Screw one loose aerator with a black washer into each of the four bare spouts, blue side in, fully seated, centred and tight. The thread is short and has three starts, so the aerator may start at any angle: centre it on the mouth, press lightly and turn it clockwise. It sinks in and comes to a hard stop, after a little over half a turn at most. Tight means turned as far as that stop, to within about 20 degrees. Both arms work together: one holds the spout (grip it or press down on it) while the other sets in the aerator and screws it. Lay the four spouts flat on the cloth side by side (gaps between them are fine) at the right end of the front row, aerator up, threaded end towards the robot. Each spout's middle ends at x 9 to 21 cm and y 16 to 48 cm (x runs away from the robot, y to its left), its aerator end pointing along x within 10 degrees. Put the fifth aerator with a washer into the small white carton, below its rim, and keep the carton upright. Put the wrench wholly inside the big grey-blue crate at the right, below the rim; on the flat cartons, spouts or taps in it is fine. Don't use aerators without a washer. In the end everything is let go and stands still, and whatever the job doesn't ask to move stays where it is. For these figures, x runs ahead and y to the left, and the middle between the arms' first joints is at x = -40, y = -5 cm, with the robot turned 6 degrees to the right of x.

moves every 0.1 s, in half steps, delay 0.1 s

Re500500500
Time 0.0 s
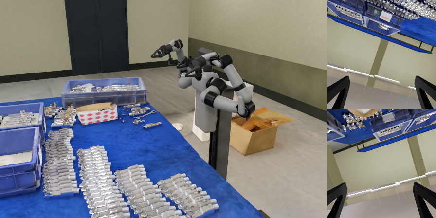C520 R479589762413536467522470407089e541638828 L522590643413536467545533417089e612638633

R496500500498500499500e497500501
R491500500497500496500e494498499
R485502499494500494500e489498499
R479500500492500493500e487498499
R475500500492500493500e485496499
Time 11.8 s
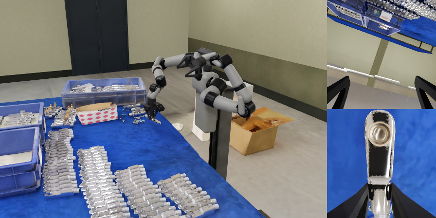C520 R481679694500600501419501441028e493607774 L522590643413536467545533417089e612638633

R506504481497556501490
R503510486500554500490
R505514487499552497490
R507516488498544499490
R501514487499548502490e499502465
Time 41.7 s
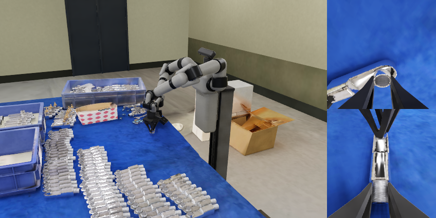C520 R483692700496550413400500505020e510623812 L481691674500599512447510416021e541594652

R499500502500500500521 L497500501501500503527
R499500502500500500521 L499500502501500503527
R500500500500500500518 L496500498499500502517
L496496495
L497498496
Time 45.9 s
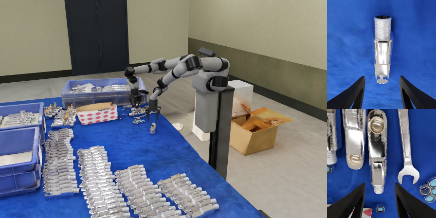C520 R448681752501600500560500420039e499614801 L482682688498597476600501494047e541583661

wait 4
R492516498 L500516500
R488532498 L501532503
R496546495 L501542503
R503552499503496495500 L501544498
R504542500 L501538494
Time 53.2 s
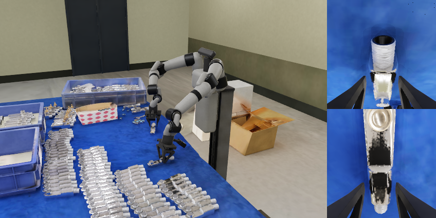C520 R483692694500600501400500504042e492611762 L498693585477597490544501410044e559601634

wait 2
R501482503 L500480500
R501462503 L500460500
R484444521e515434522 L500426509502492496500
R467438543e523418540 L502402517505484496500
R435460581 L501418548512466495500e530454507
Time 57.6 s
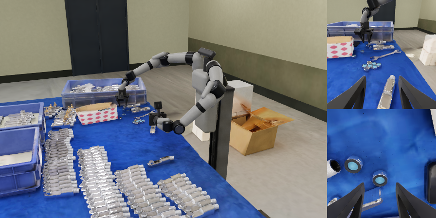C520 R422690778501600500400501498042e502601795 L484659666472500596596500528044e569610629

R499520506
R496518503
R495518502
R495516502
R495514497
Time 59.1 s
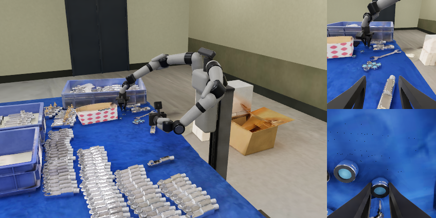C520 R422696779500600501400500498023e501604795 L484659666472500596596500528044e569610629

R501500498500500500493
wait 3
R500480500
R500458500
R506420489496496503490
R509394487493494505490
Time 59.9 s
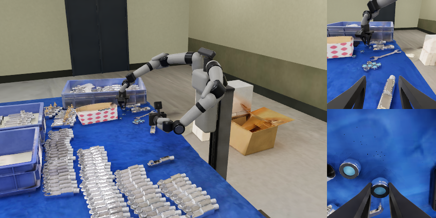C520 R423691778500600500400500497023e503601796 L484659666472500596596500528044e569610629

R527404455479480518490
R546428425465466526490
R561454410460460528490
R558462415461464529490
R558464415460464531490
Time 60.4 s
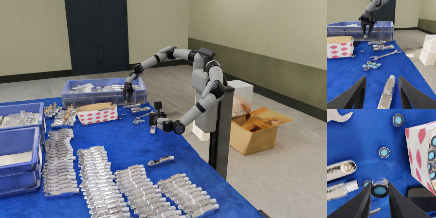C520 R432673760485595472406478474023e515591806 L484659666472500596596500528044e569610629

R556462410459462530490
R558470411460460528490
R558478411461460529490
R564490409461460529490
R564492408461460529490
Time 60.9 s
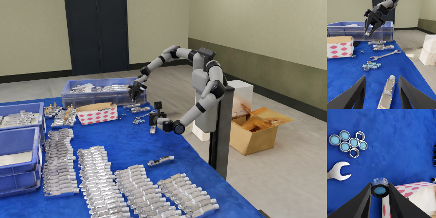C520 R446663735478571433430440460023e521591811 L484659666472500596596500528044e569610629

R563494407462460527490
R567496400460458526490
R569496396460456528490e449556481
R567492395459456530490e445568479
R569498399458458527490 L496500511
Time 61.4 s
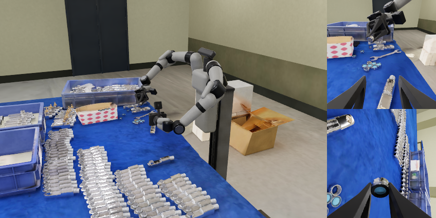C520 R460660710492537407466412468023e512601808 L484659666472500596596500528044e569610629

R573506401460458526490 L494500524
R564500405462460527490 L490498531
R555496412463464525490e465636472 L491500536
R546506436473472515490 L489498533
R546518454483478506490 L490498531
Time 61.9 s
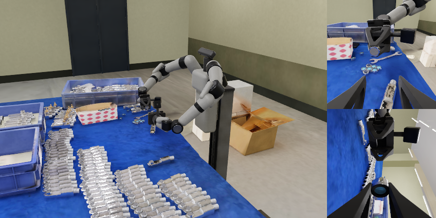C520 R474658686520505402497400494023e500623800 L482659672472499596596500528044e568610629

R521510479491490504490e498554487 L494500519
R498500495e503524499 L500502509
R501504503
R504504502
hold
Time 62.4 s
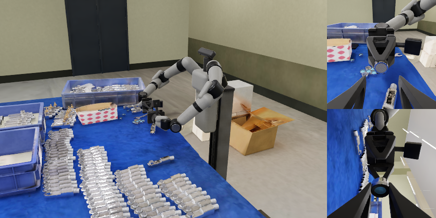C520 R478659682527499404499400501023e499634797 L482659675472499596596500528044e566610629

hold
hold
hold
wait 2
L496500516
L491500534
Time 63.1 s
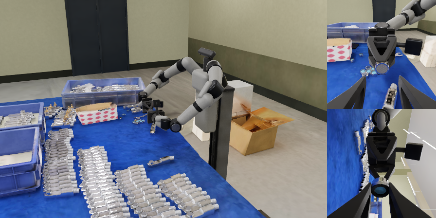C520 R479660682527500404499400500023e499634797 L481659675472499596596500528044e566610630

L489500540
L489498537
L493500521
L498500512
L500502504498502499494
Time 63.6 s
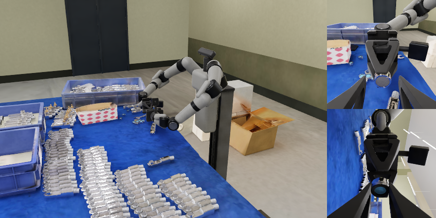C520 R479660682527500404499400500023e499634797 L479659682472499596596501528044e564610630

L500502504498502499494
L499500502500502500489
L499502502501502498489
L499502502501500498489
L499502502500500500489
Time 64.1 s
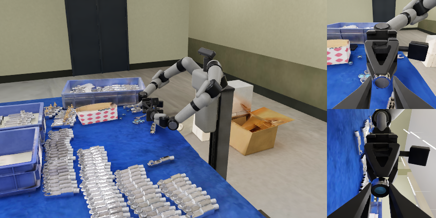C520 R479660682527500404499400500023e499634797 L479659683472500596596501528027e564610630

L498500499500500500489
L500500500500500500489
L500500500500500500494
L500500500500500500494
L499500502500500500494
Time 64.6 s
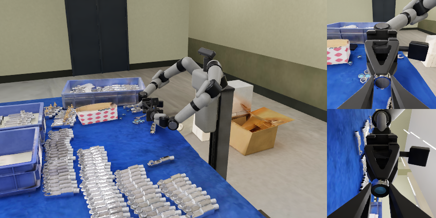C520 R479660682527500404499400500023e499634797 L479659683472500596596500528023e564610630

L500500500500500500505
hold
hold
R500500500500500500521
R500500500500500500521
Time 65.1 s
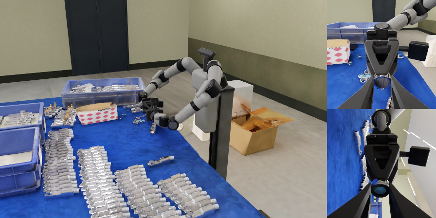C520 R479660682527500404499400500025e499634797 L479659683472500596596500528023e564610630

R500500500500500500515
hold
hold
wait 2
R494500519
R489500537
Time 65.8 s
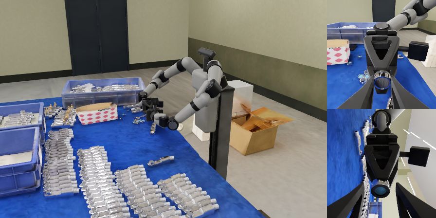C520 R479660683527500404500400500042e500634798 L479659683472500596596500528023e564609631

R489512558508508482500 L499504497492496493500
R494522565516514463500 L500508496485492485500
R503534557523520451500e537484557 L499508493472486476500
R506532542522522448500e537486552 L499508486464480471500
R511534534521524445500 L498508483457478467500
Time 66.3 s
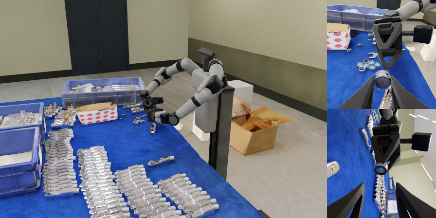C520 R477663695517505402474404491042e505630808 L480662683467517593593490535023e566603632

R511540534524524445500 L498508483454478463500
R507534533524526445500 L500508484452478462500
R505528532523526446500 L499508486453478465500
R508528532523524446500 L499510490454478463500
R508530532523524446500 L501512498455480462500
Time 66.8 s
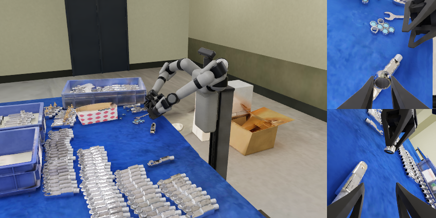C520 R480672703501520402428432485042e512621815 L480668677465564568577479560023e571585639

R508530532523524449500 L502512496455480462500
R510530531523522446500 L500514496455478462500
R510530531523524446500 L496514491457478462500
R510530531523524446500 L495514493456482464500
R510534515520520452500 L498526495461484467500
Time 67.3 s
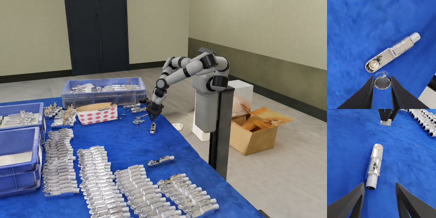C520 R482680710495541409403476494042e517613819 L482673674485594530554482582023e559578650

R508540502519518458500 L498532499465484469500
R510536478509510475500 L497542501480490482500
R509528459500502491500 L498554508493500492500
R501518473 L503536504
R500514496 L500514496
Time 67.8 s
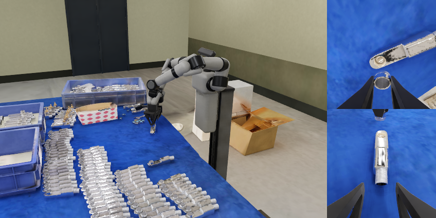C520 R484687707498550413400500503042e515615817 L482681674501599510544490589023e545582658

R495506504 L496500500
R495504504 L494498499
R495504504 L494498499
R495504504 L494498499
R497504505 L496498500
R498504504
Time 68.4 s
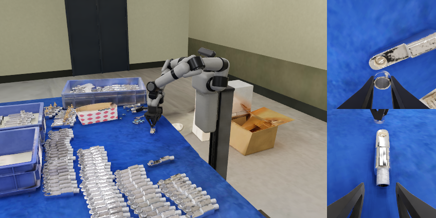C520 R484688707498550413400501503042e515617817 L483683673502599510544490589023e544583658

hold
hold
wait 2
R499510486 L497510501500500500490
R495520472 L494518503
R498520462 L494524503
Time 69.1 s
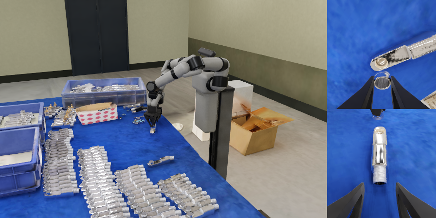C520 R483690706497551414400501504042e514618816 L481683673500600509544492589023e544583658

R501516462 L498528504
R502508476499500502460 L499518502
R502502488499500502460 L500510500
R502500496500498500474 L501504498
R501500498500498500481 L503504499
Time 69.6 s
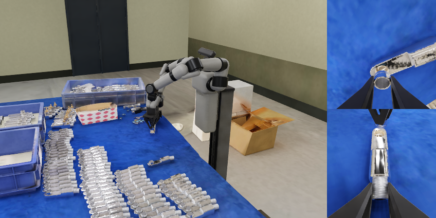C520 R482693701496551414400500504020e510623813 L480686674500600509544491589023e542585658

R501500498500500500481 L503504499
R501500498500500500481 L503504499
L503504499
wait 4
L501508498499500502504
L504516497
L507518499
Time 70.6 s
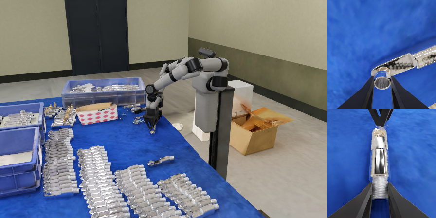C520 R482693701496551414400500504020e510623813 L480687673499600509544493589023e542585658

L505514503
L503512504
L504516505
L505516503
L507516504
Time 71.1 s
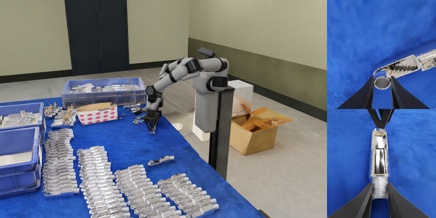C520 R482693701496551414400500504020e510623813 L480688673498600508544494590023e541586658

L511516506
L512516507
L512516507
L512516507
L512516507
L512516507
L512516507
L512516507
L512516507
L512516507
L512516507
L512508507
L512502507
L511494504
L511488504
L508490507
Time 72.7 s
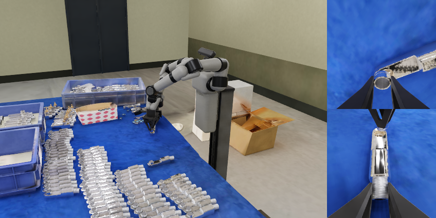C520 R482693701496551414400500504020e510623813 L480688673498600508544494590023e541586658

L507494504
L505496503
L504494502
L504494502
L505496503
L504496502
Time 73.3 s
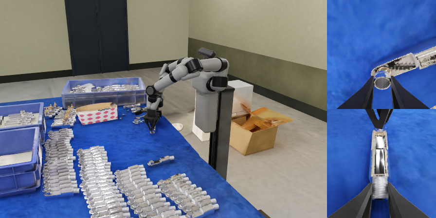C520 R482693701496551414400500504020e510623813 L481688673500600508544493589023e542586658

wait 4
L499504502
L499510502502498501500
L498512504
L499512502
L497514501
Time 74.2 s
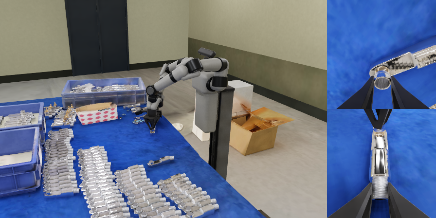C520 R482693701496551414400500504020e510623813 L481688674500600509544492590023e542586657

L497514501
L497510501
L498508499
L498506499
L497506501
L497506501
L498506499
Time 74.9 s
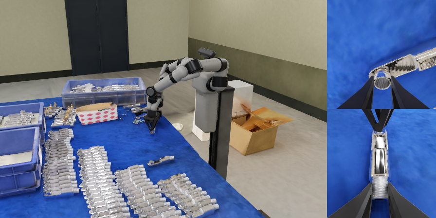C520 R482693701496551414400500504020e510623813 L481690674499600510544492590023e541587657

hold
hold
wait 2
L500500500499514502500
L500502500498530504500
L498502499499550506500
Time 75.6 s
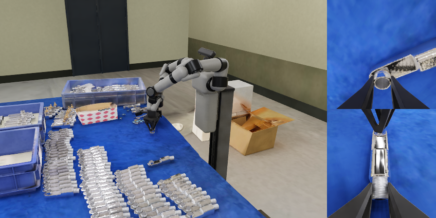C520 R482693701496551414400500504020e510623813 L481690674499600509549492587023e542587657

L499502502501562507500
L502500501502566505500
L502500501502568505500
L500498500501568507500
L500498500501566507500
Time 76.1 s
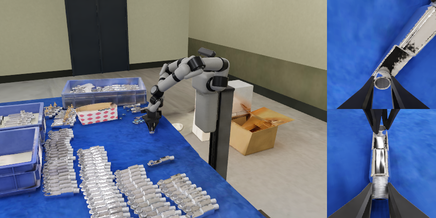C520 R482693701496551414400500504020e510623813 L481691674499599510588496547023e545583657

L500498500499566506500
L500498500499566506500
L501498498499568506500
L500498500501566507500
L501498498499566506500
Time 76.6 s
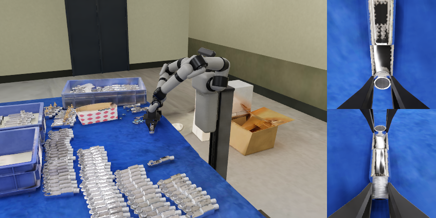C520 R482693701496551414400500505020e510623813 L481691674498599511599503487023e547582656

L501502498499566506500
L501502498499566506500e498518483
L498500499499566506500e495520484
L499502502502564505500
L499502497501566507500
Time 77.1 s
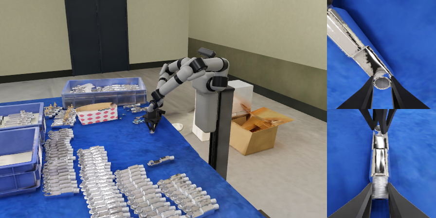C520 R482693701496551414400500504020e510623813 L482691674500599512574508433023e547585654

L498502499499568506500
L498502499499566506500
L497502501499566506500
L497502501498568508500
L499502502498568508500
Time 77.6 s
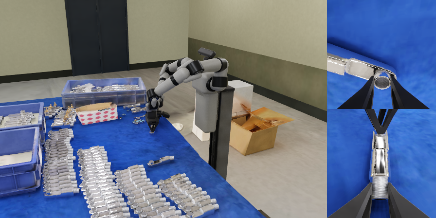C520 R482693701496551414400500504020e510623813 L482691673500599513522512403022e542589655

L499502502499568506500
L498500499496568507500
L498500499498566508500
L497500501499554506500e503520479
L496500503500540504500e504520477
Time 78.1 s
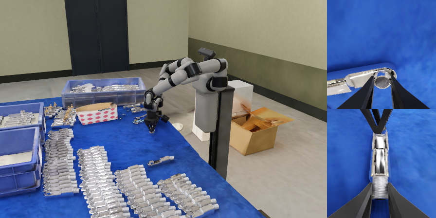C520 R482693701496551414400500504020e510623813 L481691673501599511463511408023e540591655

L500502504503518504500
L499500506501506503500
L498500504
L497500505
L496500503
L496500503
L498500504
L498500504
L499500502
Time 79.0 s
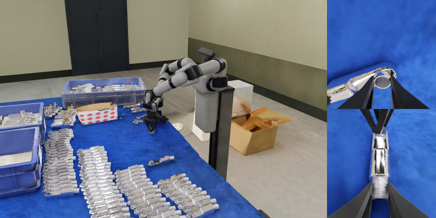C520 R482693701496551414400500504020e510623813 L481691673501599511452510413022e541593652

hold
R499500502500500500521 L499500502500500500526
R499500502500500500521 L499500502500500500526
R500500500500500500518 L498500499500500500516
hold
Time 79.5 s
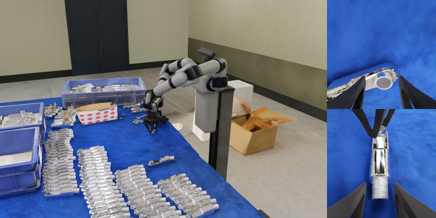C520 R482693701496551414400500504038e510623813 L482691673501599511451510413046e541593652

hold
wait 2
R501484514 L500480500500498500500
R501470528 L499462502
R491458559511512497500 L499458502496476503500
R482454583523522492500 L499462511495454504500e524478490
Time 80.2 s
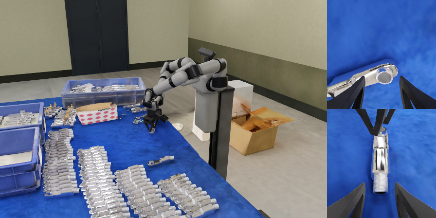C520 R482689705496552414400501505040e513618815 L481688675501599511454510412047e541592653

R467462601535534490500 L504476505492444502500e524478493
R458472605544544490500 L505486503492440502500
R464476603545546488500 L503492504491438504500
R463472601542544486500 L499490506492438507500
R457470602541542484500 L501490507490440506500
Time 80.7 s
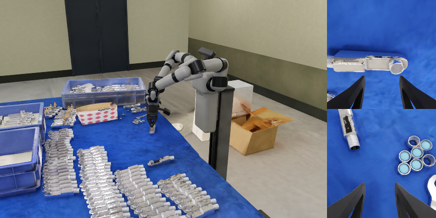C520 R476682730480578441408506539040e523600819 L481684679493600505504505400047e546585653

R456468601540542481500e508464486 L504492505491440504500
R457472604539544476500e494472481 L503492506493438505500
R460468594535542474500 L503494506491438504500
R458468589532542474500 L503494506492440502500
R462474593533542470500 L504494509494440503500
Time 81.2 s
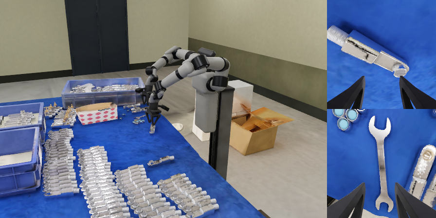C520 R466676757485597480432505574040e523593816 L480683682489599493557500418047e549580655

R469492577526534473500 L506496510491440504500
R471502557521526482500 L509498516492440502500
R482516520511512492500 L507498520492442502500
R490530501 L506496519494442503500
R497524496e495488479 L505498521495446502500
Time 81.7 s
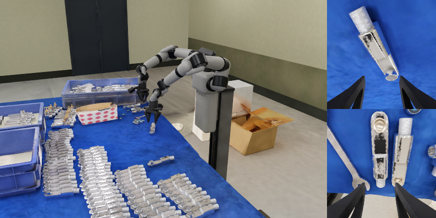C520 R460676772500600499453501588040e517590807 L481682684492598481593500462047e547579659

R504516502e499482477 L506500519495450502500
R490490497 L506504515497462501500
R484484491499498506500 L503504511497474501500
R495498497 L497500501499486502500
Re501490489 L496500503
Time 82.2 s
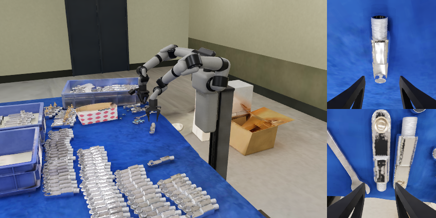C520 R461679772501600500452500588040e516588804 L482681688499597476600500496047e542581663

Re501490489
R497496501
R497496501
hold
hold
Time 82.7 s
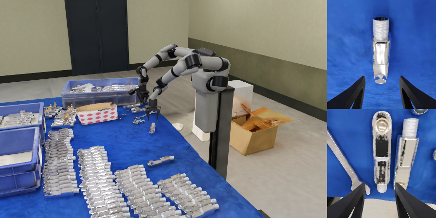C520 R460679772501600500452500588040e516587803 L482681689499597476600500496047e541581664

hold
hold
hold
hold
hold
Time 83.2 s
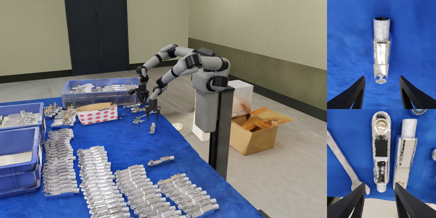C520 R460679772500600500452500588040e516587803 L482681688499597476600500497047e541581664

R509514505 L498516499
R518526512 L498532499500502500500
R525534513 L500544500
R523536513e506494494 L504546502
R515530506e501490487 L500540500
R500514496 L500532500
